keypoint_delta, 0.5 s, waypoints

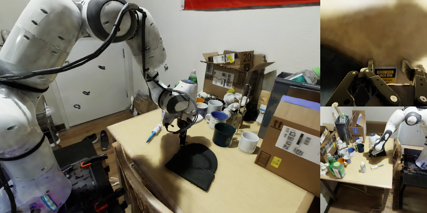R 128 572 664, -1 100 0, 17 0 99, 59. Camera 579, 1 47 88, 100 -2 0

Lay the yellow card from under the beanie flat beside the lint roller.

R498496500509500551491500449
